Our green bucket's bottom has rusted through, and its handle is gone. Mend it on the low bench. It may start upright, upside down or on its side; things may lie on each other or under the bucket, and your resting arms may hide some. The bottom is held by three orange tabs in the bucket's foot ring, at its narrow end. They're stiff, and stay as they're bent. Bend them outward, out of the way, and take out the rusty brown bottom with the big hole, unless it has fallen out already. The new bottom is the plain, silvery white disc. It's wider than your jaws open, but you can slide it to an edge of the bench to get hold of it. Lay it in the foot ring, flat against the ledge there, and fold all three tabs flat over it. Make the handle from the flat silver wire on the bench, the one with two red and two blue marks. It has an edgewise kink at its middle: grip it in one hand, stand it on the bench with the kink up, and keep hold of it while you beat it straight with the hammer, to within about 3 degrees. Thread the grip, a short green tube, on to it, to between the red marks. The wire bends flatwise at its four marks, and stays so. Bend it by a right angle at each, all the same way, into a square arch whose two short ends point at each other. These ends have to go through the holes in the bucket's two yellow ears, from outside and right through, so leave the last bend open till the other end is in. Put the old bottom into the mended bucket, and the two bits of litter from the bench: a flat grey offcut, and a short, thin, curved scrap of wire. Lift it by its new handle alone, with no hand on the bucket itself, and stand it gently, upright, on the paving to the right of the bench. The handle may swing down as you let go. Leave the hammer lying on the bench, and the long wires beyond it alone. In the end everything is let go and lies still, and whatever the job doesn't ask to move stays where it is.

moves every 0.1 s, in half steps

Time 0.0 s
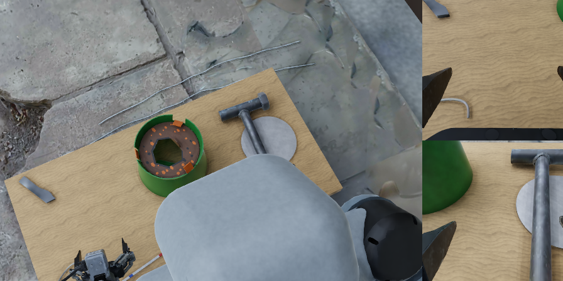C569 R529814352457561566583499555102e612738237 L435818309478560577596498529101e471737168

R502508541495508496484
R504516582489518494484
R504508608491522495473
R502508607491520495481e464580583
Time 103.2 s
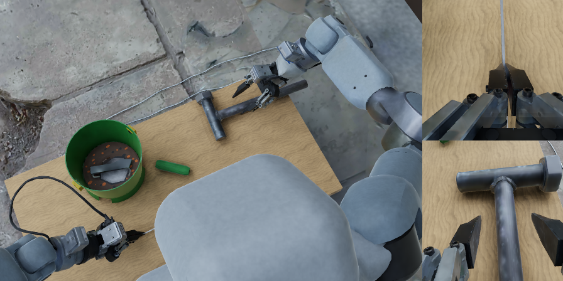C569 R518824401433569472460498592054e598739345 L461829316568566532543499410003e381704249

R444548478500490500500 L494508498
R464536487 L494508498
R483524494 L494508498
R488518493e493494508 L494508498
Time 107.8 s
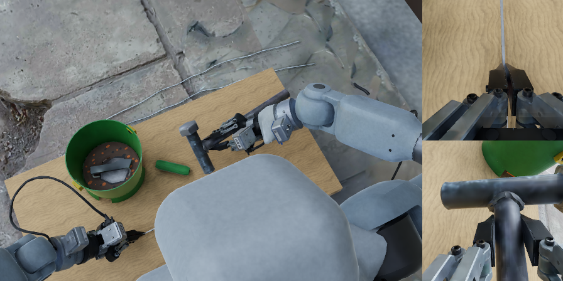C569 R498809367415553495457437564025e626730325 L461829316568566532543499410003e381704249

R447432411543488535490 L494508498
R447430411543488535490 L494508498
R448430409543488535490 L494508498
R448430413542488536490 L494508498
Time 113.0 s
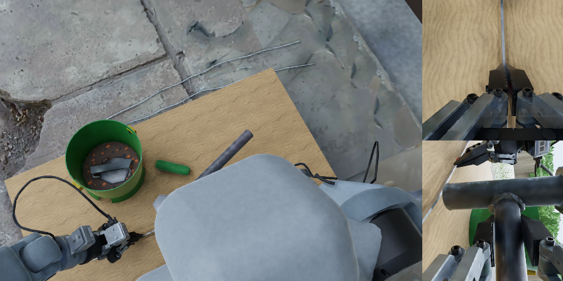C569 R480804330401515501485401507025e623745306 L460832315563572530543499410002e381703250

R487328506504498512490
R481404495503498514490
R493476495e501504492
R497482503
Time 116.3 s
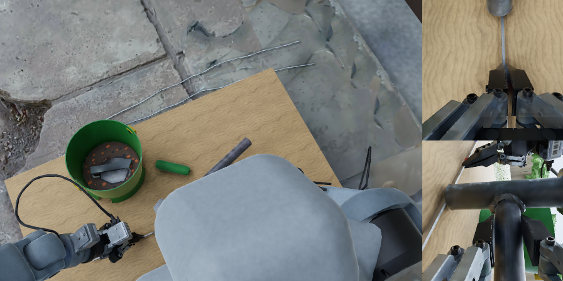C569 R478815329401512500488401506026e619750304 L459834314560575528543499410003e381703251

R495396515502500507490
R497316509502500507490
R487334506504500512490
R480406497503500514490
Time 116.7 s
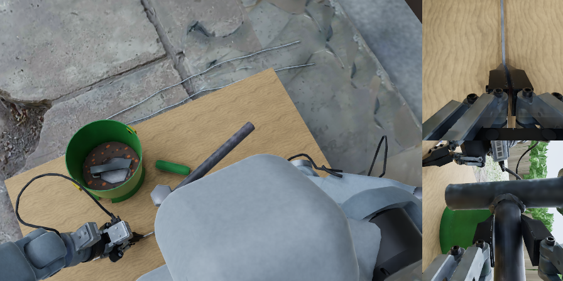C569 R478795331401511501489401505026e626741306 L459834314559576527543498410002e381703252

R493476495
R495482502
R492474505502500507490
R492474505502500507490
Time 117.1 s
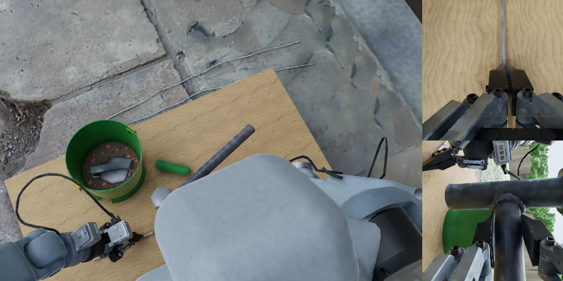C569 R479796330401512501488401506026e626741306 L459834314559576527543498410002e381703252

R492474505502500507490
R492470505502500507490
R490470503502500507490
R507480528483512505490
R521490552463524502490
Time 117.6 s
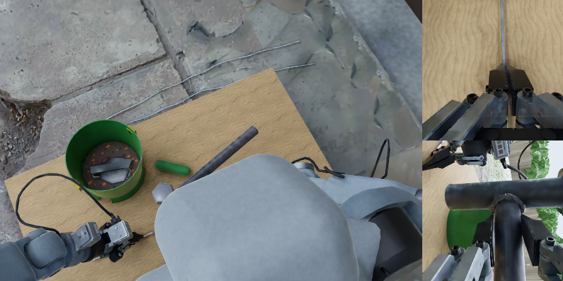C569 R480797333401514505487402516026e627741305 L459834314559576527543498410002e381703252

R529500566458528498490
R528500563458526498490
R529496561458526498490
R528494563460526498490
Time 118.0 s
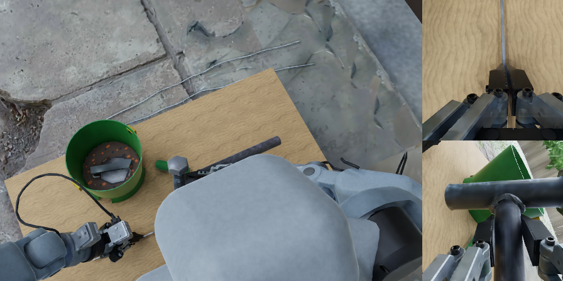C569 R489803345405524519488415551026e630737304 L459834314559576527543498410002e381703252

R526492563460528498490
R526494565460528498490
R524492562460526498490
R524492564460526498490
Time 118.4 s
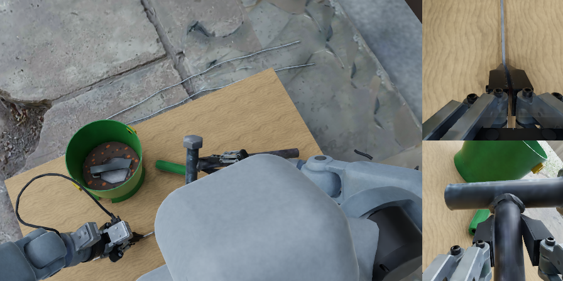C569 R496808356412538528497437578026e632734305 L459834314559576527543498410002e381703252

R525492566462526499490
R524492568462526499490
R523492572462526499490
R524492575463526497490e495504507
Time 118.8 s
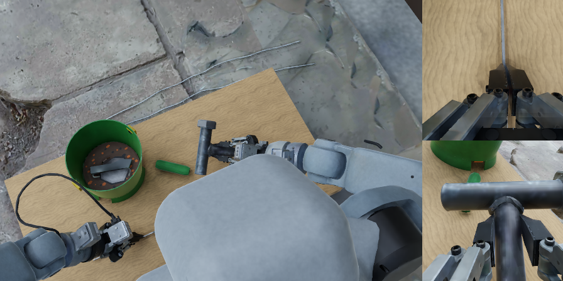C569 R504813367420552529512466593025e633732307 L459834314559576527543498410002e381703252

R528496576463526495490e494508506
R526496575463528497490
R521500571467526499490
R518504568471522498490
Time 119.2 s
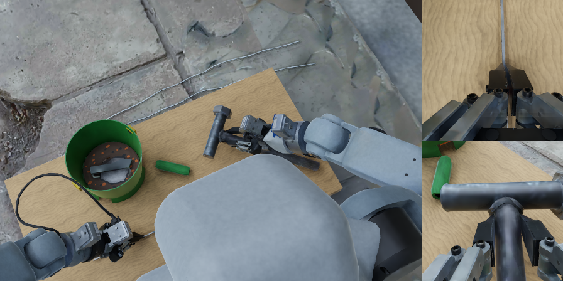C569 R511818377429565526529494595025e630735308 L459834314559576527543498410002e381703252

R508512550483514500490
R496516535497506503490
R491514520
R491508514
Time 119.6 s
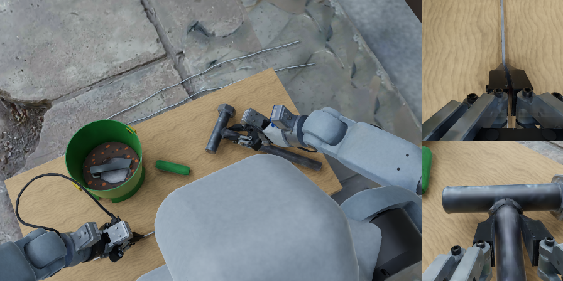C569 R512825381430567525533500594025e627739309 L459834314559576527543498410002e381703252

R491492514
R491482514
R489480513
R489480513
R489478513
R489478513
R489478513
R489478513
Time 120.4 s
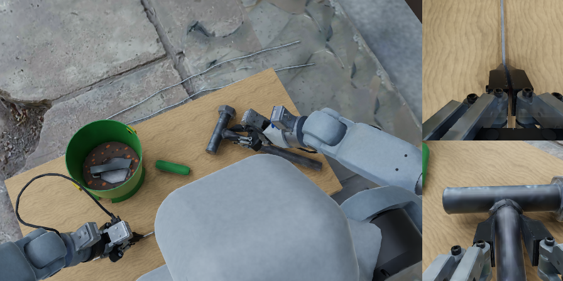C569 R512826382430567525534500594025e627739309 L459834314559576527543498410002e381703252

R489484513
R491492512
R495500509
R497506508
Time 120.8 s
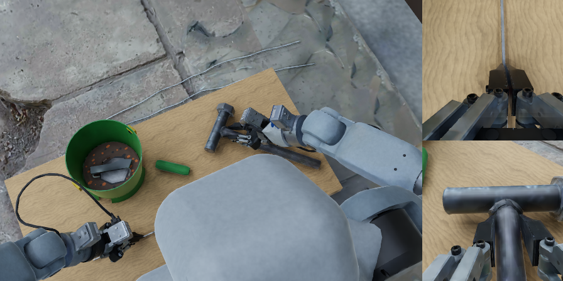C569 R512826383430566525533499594025e626740310 L459834314559576527543498410002e381703252

R498508506503500499490
R500506506
R500506506
R500512506
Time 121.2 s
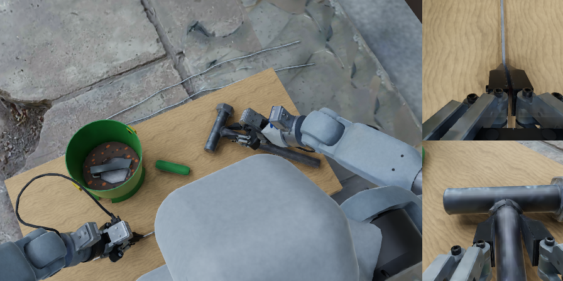C569 R511827383430566526533498594025e625741310 L459834314559576527543498410002e381703252

R501514503
R500500500
R500500500500500500490
hold
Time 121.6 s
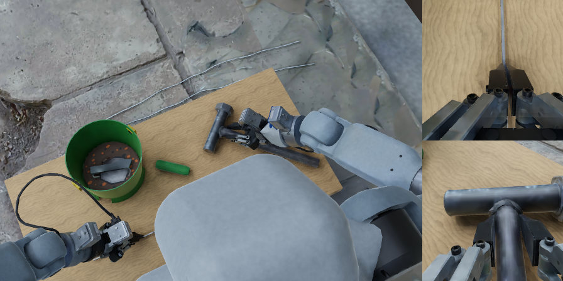C569 R511827384429566526533498594025e625741310 L459834314559576527543498410002e381703252

hold
hold
hold
R500500500500500500525 L500458500
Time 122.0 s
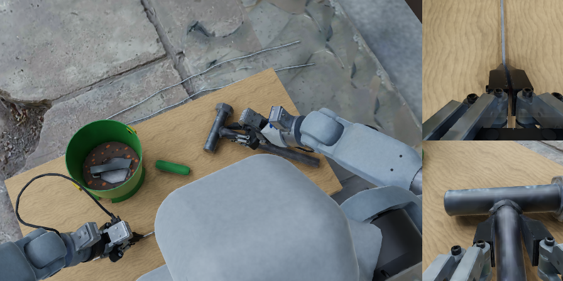C569 R511827384429566526533498594025e625741310 L459834314559576527543498410002e381703252

R500500500500500500525 L500418500
R502502501500500500522 L489404496512502502498
R506508500499502497508 L475414487521502506498
R507470498 L449432471528498510498e506466360
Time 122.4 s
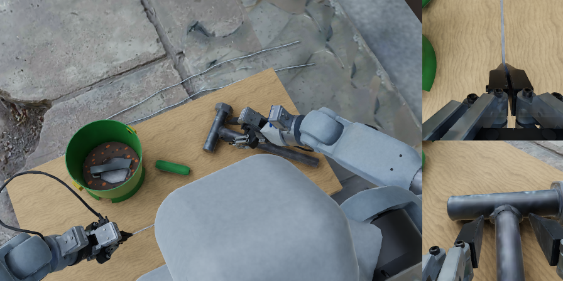C569 R510825384429565526533498594048e625741310 L452818312555576534543509410002e380693233

R506432496 L438440467536498513498e522474344
R486444474498496495500 L436446466540498514498
R466478452496494492500 L439446469539500516498
R449506430495494490500 L444448478539498516498
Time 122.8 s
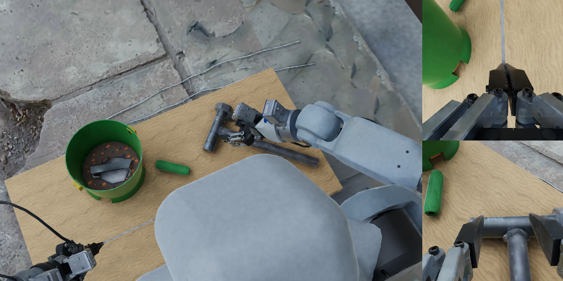C569 R505815380430567525531497595049e627738311 L437807306545570556540540418002e386688205

R439518423496492488500 L446446489541498515498
R432522416493490489500 L470450506534500512498
R436520419493492489500 L486458521526498511498
R445520429495494490500 L501464526519500507498
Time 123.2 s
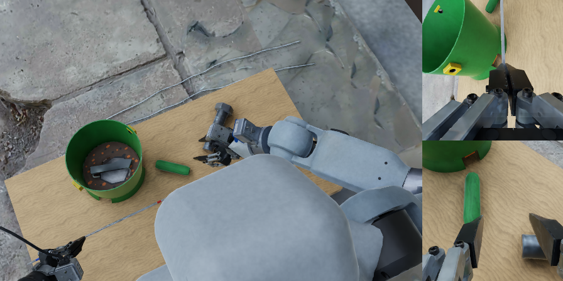C569 R491817366434572520526498596049e621745311 L430798309537560571536561430002e392685193

R453518436495494490500 L503474516514500503498
R470518453495496492500e479512516 L503486510508502503498
R479514465496496494500e487502519 L506496500
R499516480498498493500 L506496500
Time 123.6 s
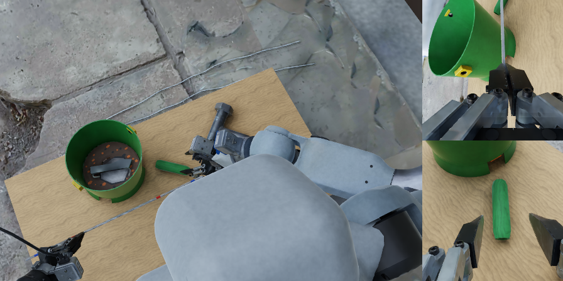C569 R484818359436575517523498597049e616749313 L430796310536557574534565432002e392685193

R504514489 L506496502
R507514492 L504496501
R507514492 L504496501
R510514491 L504496501
R510514491 L504496501
R510514491 L504496501
R510514491 L504496501
R509514493 L504498501
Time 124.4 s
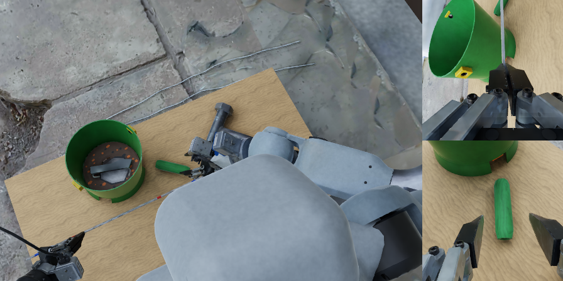C569 R484818358436575517523498597049e616749314 L430795310537557573534565432002e392685193

R506512494
R505508498
R505506498
R503506497
R503506497
R505506498
R505506498
R503506497
R503506499
R504506499
R503506497
R503506497
R503506499
R503506499
R503506499
R503504499
R483532505
R461556509
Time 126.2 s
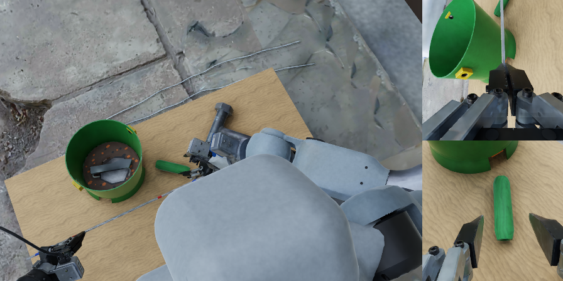C569 R482822358437576517524498597049e613751314 L430795311537557573534565432002e392685193

R459558507
R469546508e467514522
R483530507e480502525
R488520504
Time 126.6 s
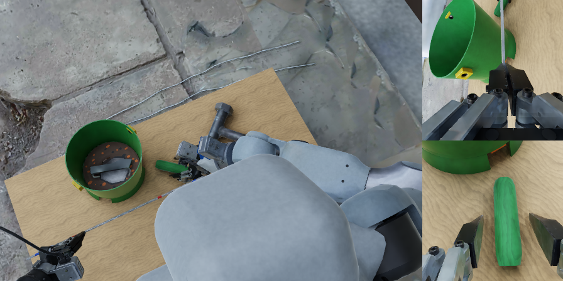C569 R476830360437576516523499597049e607754317 L430795311537557573534565432002e392685193

R494512500500498500460
R498506499500498500460
R502504501501500498461
R503502499501500498477
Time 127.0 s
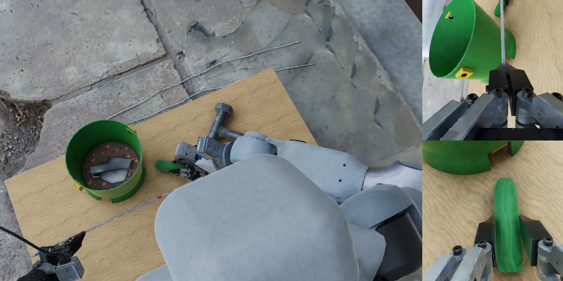C569 R475831360437576516523498597024e606755318 L430795311537557573534565432002e392685193

R503502499500500500477
R503502499500500500477
R503502499
R503504499
R503504499
R503504499
R503504499
R503504499
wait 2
R505458498500498500490
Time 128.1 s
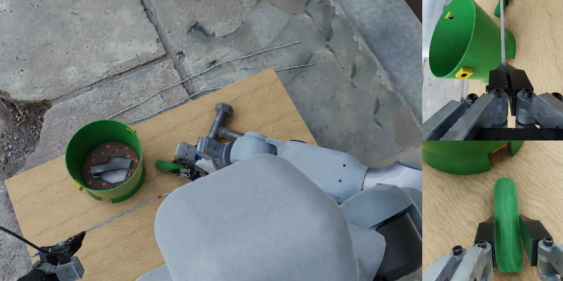C569 R475831360437576516523498597024e606755318 L430795311537557573534565432002e392685193

R507414498500496500490
R523406500508478503490
R540424495513462505490
R563450495516454502490e566398553
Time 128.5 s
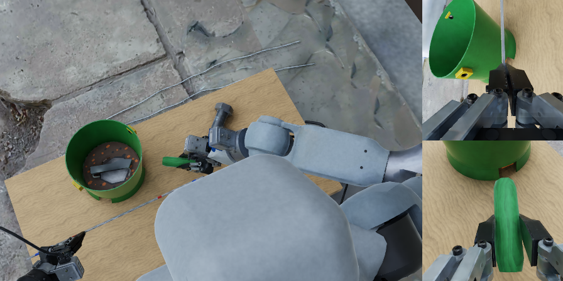C569 R483815358434575508504493600024e616742324 L430795311537557573534565432002e392685193

R565454491518452502490e558400544
R573458492517456500490
R572456488513460500490
R580448484510470502490
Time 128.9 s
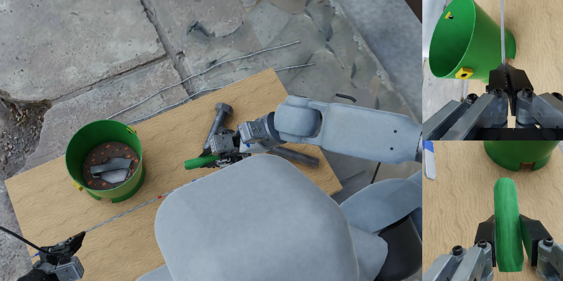C569 R495808356433574496476484596024e626726329 L430795311537557573534565432002e392685193

R588440481508480501490
R582440472508476501490
R571442468510470502490
R522464474506480500490
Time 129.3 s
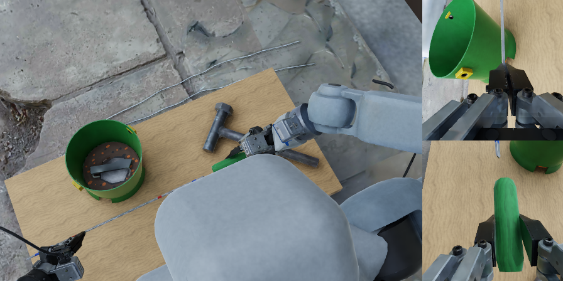C569 R513796351434574488458477588024e636705326 L430795311537557573534565432002e392685193

R477484475503492499490
R469490480
R488492491
hold
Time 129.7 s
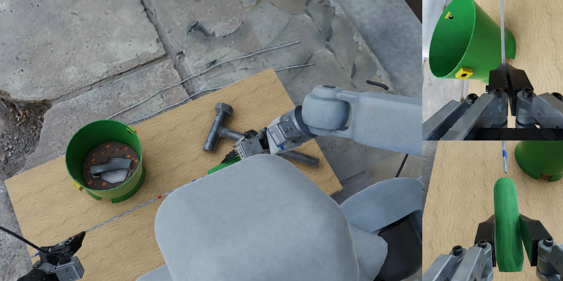C569 R509795348434574487456477587024e636707327 L430795311537557573534565432002e392685193

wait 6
R496496501499502502490
R493494502
R490496498
R487498495
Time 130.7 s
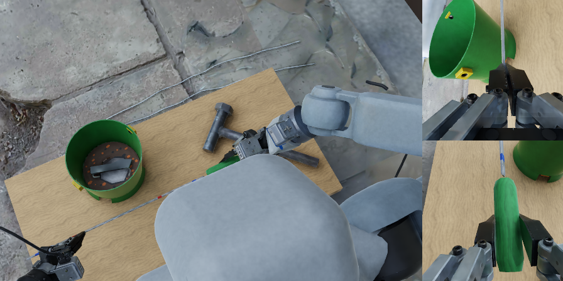C569 R508794348434574487457477587024e635707327 L430795311537557573534565432002e392685193

R486498493
R485498495
R483498494
R486498493
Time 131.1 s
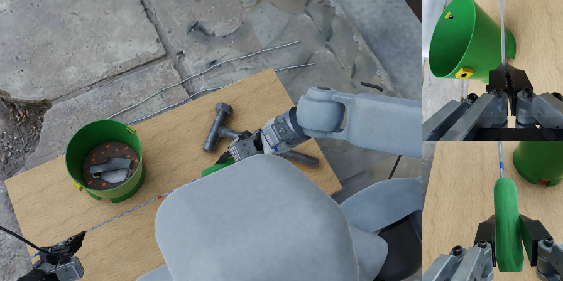C569 R506794347434574487457477587024e635709327 L430795311537557573534565432002e392685193

R491500495
R495500496
R497500497
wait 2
R491500495 L509500503
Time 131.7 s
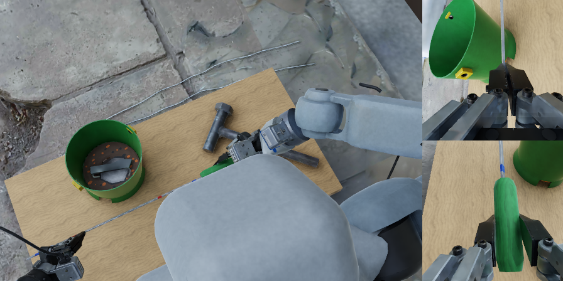C569 R505794346434574487457477587024e634710327 L431795311537557573534565432002e392685193

R484498492 L518500509
R476496489 L528500510
R474498489 L530500511
R471498485 L536500513
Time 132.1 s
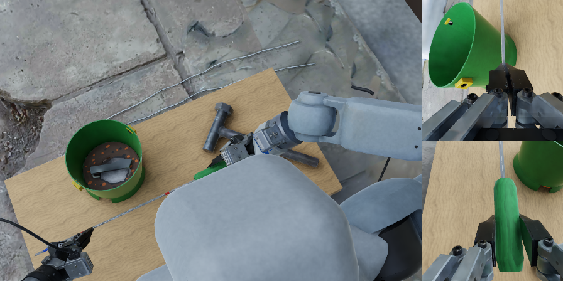C569 R501794344434574487457477587024e632714328 L435795313536557574534565432002e390686197

R470498483 L537500515
R468498482 L541500515
R466498481 L541500515
R464498481 L545500516
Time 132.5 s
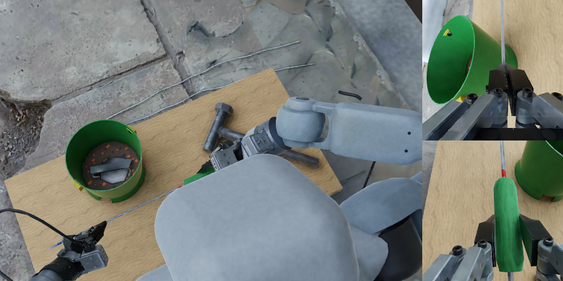C569 R495794341434574487457477587024e630718329 L442795316536557574534565432002e387687202

R463498480 L547500517
R463498480 L549500518499500497498
R461498479 L549500518
R461498479 L549498518
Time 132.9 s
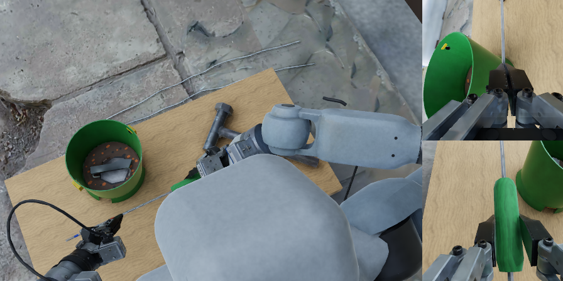C569 R487794337434574487457477587024e624726331 L452795321536557574535565432002e383690213

R461498478 L549498518
R461498478 L543498516
R461496478 L540498514500500500498e493524531
R477496487500498500519 L528498510e498522518
